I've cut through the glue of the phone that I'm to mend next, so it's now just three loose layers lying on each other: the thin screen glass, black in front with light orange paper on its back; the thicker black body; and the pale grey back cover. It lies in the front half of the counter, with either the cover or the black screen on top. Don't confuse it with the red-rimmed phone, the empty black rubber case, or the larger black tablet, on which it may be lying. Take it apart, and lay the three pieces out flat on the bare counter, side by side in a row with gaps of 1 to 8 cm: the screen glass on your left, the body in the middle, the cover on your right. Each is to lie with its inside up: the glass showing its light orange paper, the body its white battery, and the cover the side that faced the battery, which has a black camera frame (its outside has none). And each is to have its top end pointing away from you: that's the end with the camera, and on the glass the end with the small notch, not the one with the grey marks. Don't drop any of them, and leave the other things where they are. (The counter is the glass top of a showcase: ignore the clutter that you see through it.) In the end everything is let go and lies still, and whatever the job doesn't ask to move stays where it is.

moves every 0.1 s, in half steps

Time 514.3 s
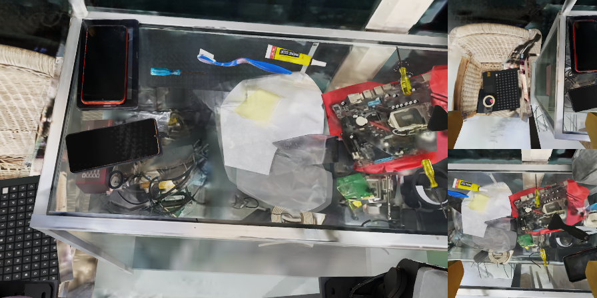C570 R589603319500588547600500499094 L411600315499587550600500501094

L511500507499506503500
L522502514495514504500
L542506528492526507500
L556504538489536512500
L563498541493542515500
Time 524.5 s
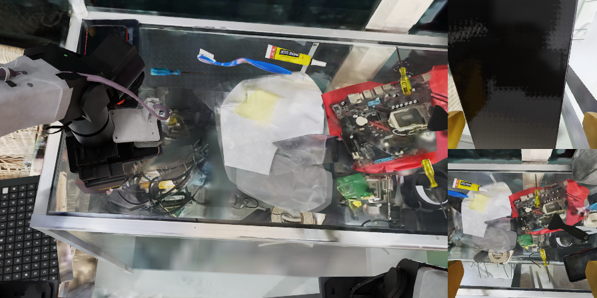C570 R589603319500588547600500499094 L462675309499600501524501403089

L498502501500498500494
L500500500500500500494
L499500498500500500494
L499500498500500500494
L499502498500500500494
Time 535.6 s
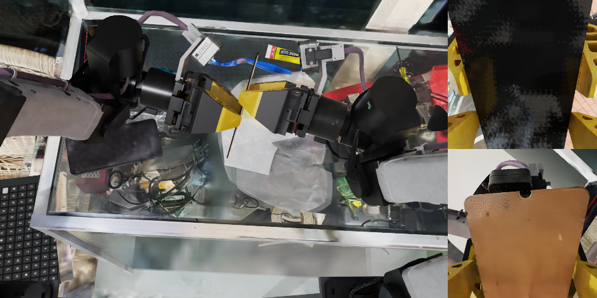C570 R516636319404500529517581556071 L517641313596504473486422439067

R500502500500498500491
R499502498500498500491
R499500498500498500491
R499500498500498500495
R498506501498498501495 L500490500502500499528
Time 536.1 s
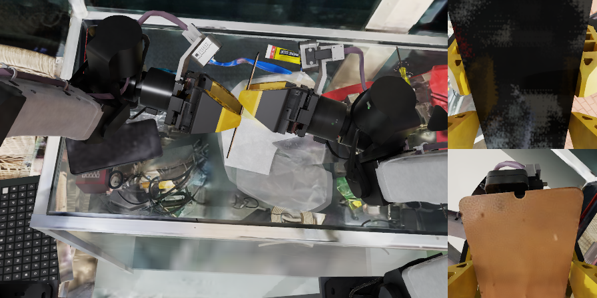C570 R516636319404501529518581555067 L517641313596504473486422439073

R497514503496498499495 L499480498504500499528
R514516493495498498506 L470478506506500500516
R531512480494500496500 L443474512510500499500
R537500485495502485500 L433458515526504508500
R528480490498500477500 L436448516538508516500
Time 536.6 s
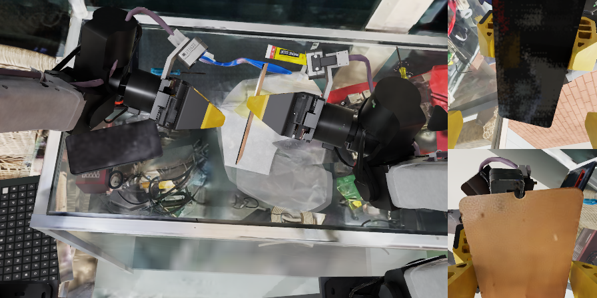C570 R520641318406509532523586546067 L510645313596512474498412453093

R514466493506498470500 L452444515566518513500
R502460499514496467500 L463446526589526507500
R499466504514498463500 L459470527588526514500
R502476512512502462500 L458486532585526519500
R501486515509502459500 L456492532578524523500
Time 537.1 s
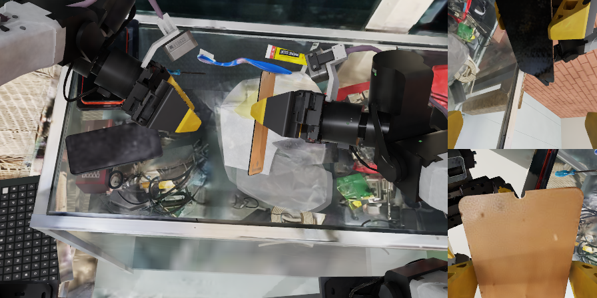C570 R523642314413540528548582531067 L499641311585540466511423437093

R502494516504502458500 L452494527568520531500
R502502518502502457500 L453496523561518536500
R503508520498504458500 L454494519556518538500
R505518520495504455500 L453490517552516539500
R506526517490504455500 L452490519548516540500
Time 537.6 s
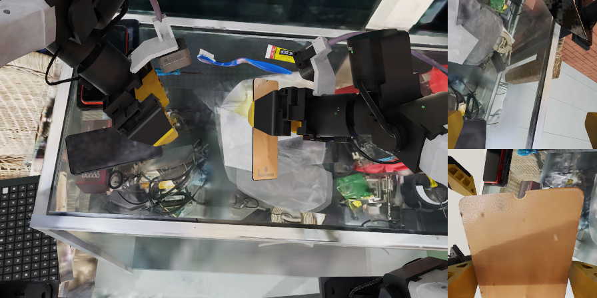C570 R525647313430568522571567522067 L490646312567568470520445419093

R506526517491506457500 L450494520545514543500
R504524518491508457500 L450496520545514543500
R505526515489508457500 L445506511539514545500
R505528515488510455500 L438514505536514547500
R507534514487512456500 L439518507534512547500
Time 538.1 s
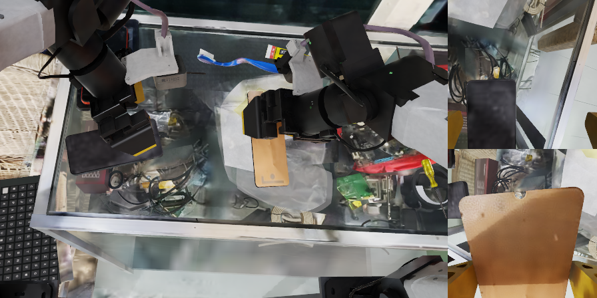C570 R527654313455588513589543515067 L481650312540589480525468409093

R507536514487512456500 L437522507534512547500
R507540514487512458500 L438524509534510549500
R507540514487512458500 L438522509534508549500
R507544513487514456500 L443516512532508544500
R507546513487514456500 L445512513529506541500
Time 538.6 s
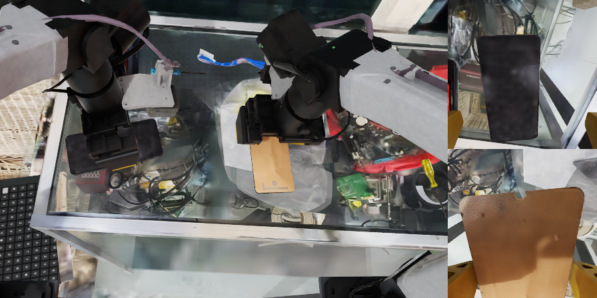C570 R529664312484599500598516508067 L471658311510599491524489404093

R506552511490514461500 L460500514524502525500
R506556511492512465500 L477490512518500515500
R506556504496510476500 L487484511515498505500
R504554501499508485500 L494482508511498500500
R506546498500506494500 L496482506510498499500
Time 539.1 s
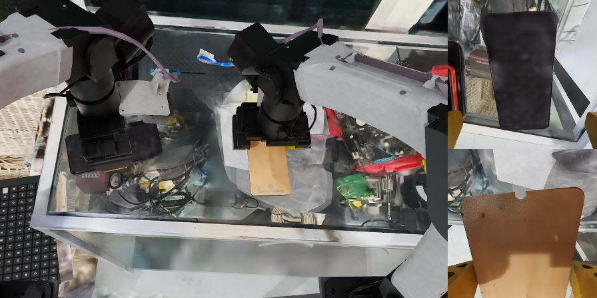C570 R530674313501600496600499504067 L467660312501600496523496403093

R510548486495504493500 L498482505508498499500
R509546484494504494500 L498482505508498499500
R507540489496504495500 L498482505508498499500
R505536490496504495500 L498482505508498497500
R504532492497504497500 L498488505506498498500
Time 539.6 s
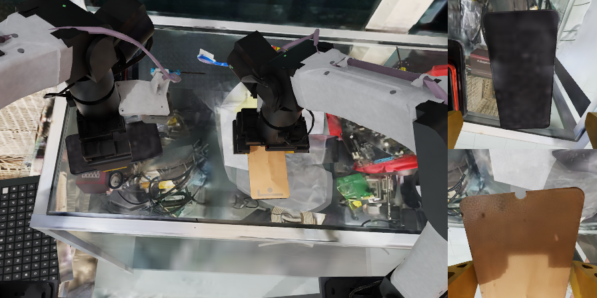C570 R531677312502600496600499504067 L467660312500600496523496403093

R504526494 L496492506
R502522495499504496500 L494498506504496501500
R501518497 L491502505503496501500
R501518497 L493500505
R501518497 L493500505
R501518497 L495500504
R501518497 L495500504
R501518497 L495500504
R501518497 L495500504
R501518497 L495500504
R501518497 L495500504
R501518497 L495500504
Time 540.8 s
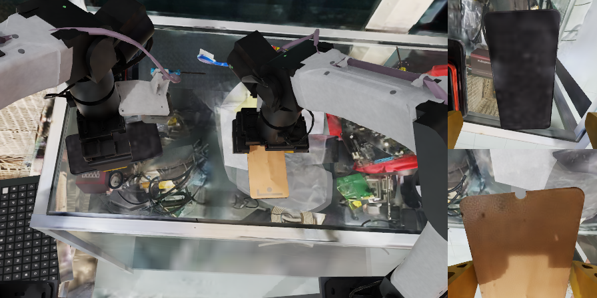C570 R531677313501600496600499503067 L467660313500600497524497403093

R501518497 L495498504
R501518497 L497498503
R501518497
R501518497
R501518497
R501518497
R503518497
R503518497
R503518497
R503518497
R499500503500502500514 L494502500504500499500
R494484508503500503512 L489504500507502495500
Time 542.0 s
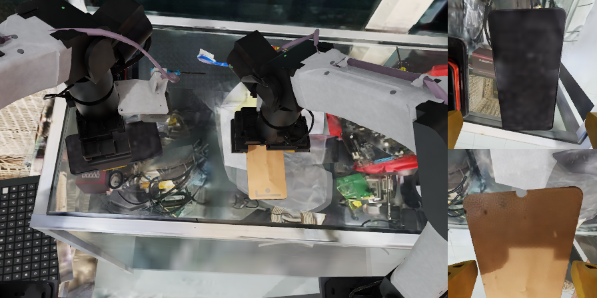C570 R530677313501600497600499503071 L466661313500600498525498403093

R494478506503500503507 L481528494504500499500
R494474506 L480548490500500500500
R493472509 L478558486
R491452512506500504500 L483550487495502504500
R489436512506500504500 L490540491495504504500
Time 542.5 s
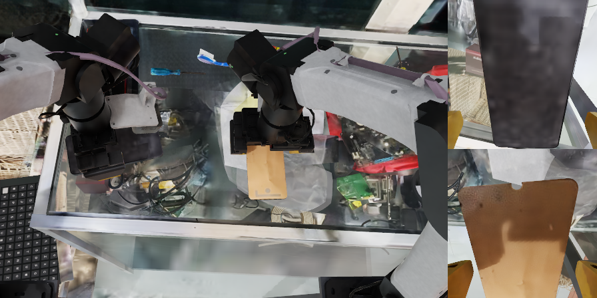C570 R531676312503600494600497503079 L462670312501600499528499404093

R488430515508500506500 L496534495496504501500
R485434518509500507500 L496530495496504501500
R488442515509500507500 L496524495496504501500
R489450512508500506500 L498520494496506501500
R491452512508500506500 L498518494494506502500
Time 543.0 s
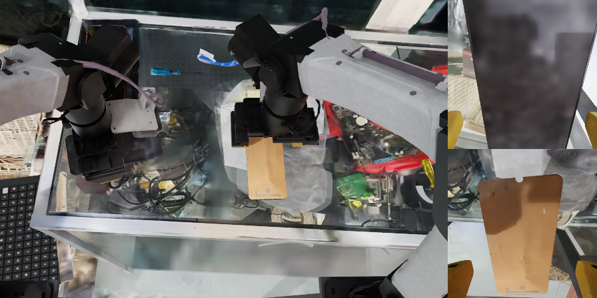C570 R531669312503600495600498503079 L462674312501600500528499404093

R489454512509500507500 L498516494494506502500
R491460512509500507500 L501514496496506501500
R493470509506500504500 L501512497
R495480504 L502510495496504501500
R495484504 L502510493
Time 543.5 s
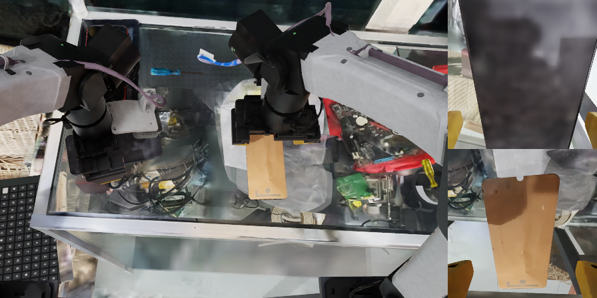C570 R531666313502600495600498503079 L462675312501600499528499404093

R495484504 L502510493
R497484503 L502510493
R497484503 L502510495
R497484503 L502510493
R497484503 L502506495
R497484503 L503504497
R497484503 L503504497
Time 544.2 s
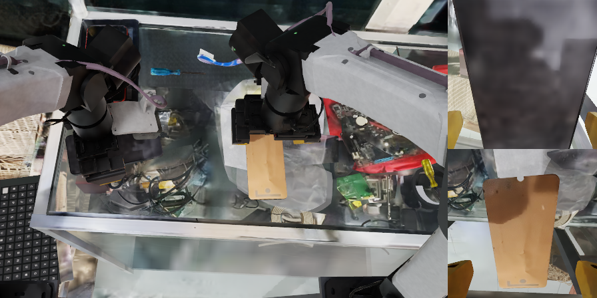C570 R531666313502600496600498503079 L462676312500600499528498404093

R497488503 L503504497
R496492501 L503504497
R498496501 L503504497
L501502497
hold
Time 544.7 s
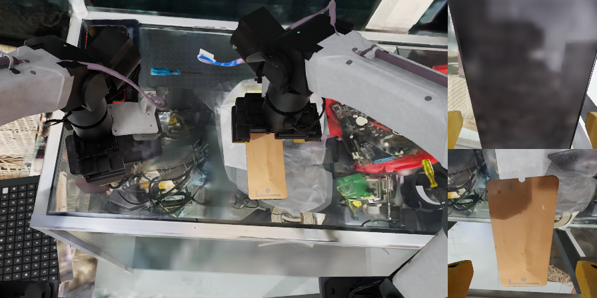C570 R531665313501600497600499503079 L462676311500600498527498404093

hold
hold
hold
hold
R497498503
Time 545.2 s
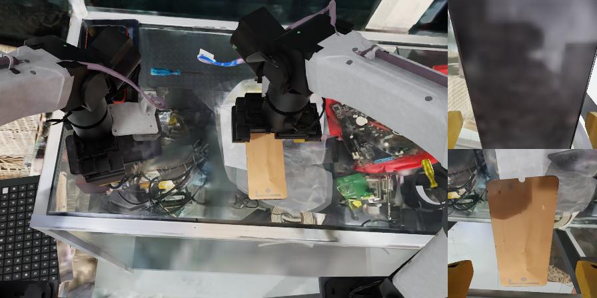C570 R530665313501600497600499503079 L462676311500600498527498404093

R496498501
hold
L500500500500500500495
L500500500500500500495
L500500500500500500491
L500500500500500500491
L500500500500500500491
